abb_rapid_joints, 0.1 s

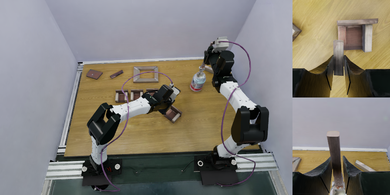R joints 1 90 68 22 -3 1, 519 -292 316, 100 5 -1, 5 -100 0, 17. L joints -53 109 79 -21 -3 -3, 299 -60 90, 42 -46 -78, -74 -68 0, 17. Camera -171 49 970, 53 0 -85, -4 -100 -2
T_ROB_R: MoveAbsJ [0.5,90.2,68.4,22.3,-2.7,0.6], vmax, fine, tool0;
T_ROB_R: g_MoveTo 17.4;
T_ROB_L: MoveAbsJ [-52.8,109.2,78.6,-21.1,-3.1,-2.8], vmax, fine, tool0;
T_ROB_L: g_MoveTo 16.8;

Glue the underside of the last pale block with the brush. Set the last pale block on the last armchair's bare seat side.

T_ROB_R: MoveAbsJ [-0.1,90.7,66.1,24.6,-2.3,0.7], vmax, fine, tool0;
T_ROB_R: g_MoveTo 0.0;
T_ROB_L: MoveAbsJ [-53.8,111.0,78.2,-18.7,-4.9,-4.3], vmax, fine, tool0;
T_ROB_L: g_MoveTo 0.0;
